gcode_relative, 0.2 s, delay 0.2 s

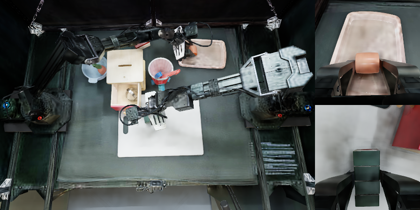R -36 7 26, -5 17 -98, 97 25 -1, 36. L 276 -183 26, 1 -77 -64, -100 -2 1, 40. Camera -185 -16 793, 25 1 -97, -2 -100 -1

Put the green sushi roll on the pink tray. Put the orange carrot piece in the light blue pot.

T1 G91 G1 X0.1 Y-5.8 Z22.6 A-0.3 B0.0 C0.0 S28.0
T2 G91 G1 X-0.9 Y3.9 Z21.3 A0.2 B0.2 C0.0 S31.5
